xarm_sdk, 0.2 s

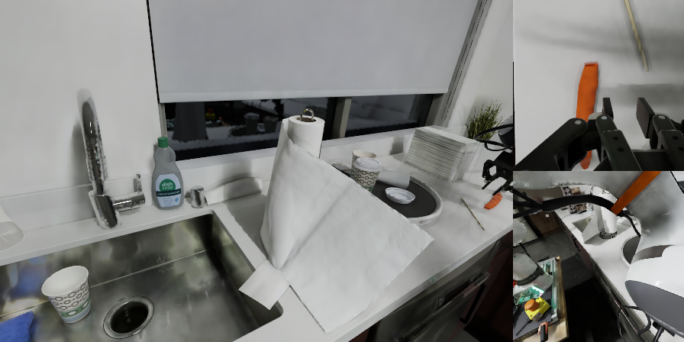R 526 -508 69, 35 -17 -92, 90 31 29, 30. Camera 142 559 438, 84 -37 -40, -39 -92 4
arm.set_servo_cartesian([526.4, -508.2, 69.0, 162.6, 15.2, 104.4])
arm.set_gripper_position(284)

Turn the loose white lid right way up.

arm.set_servo_cartesian([548.0, -474.4, 84.0, 159.6, 11.9, 110.7])
arm.set_gripper_position(285)
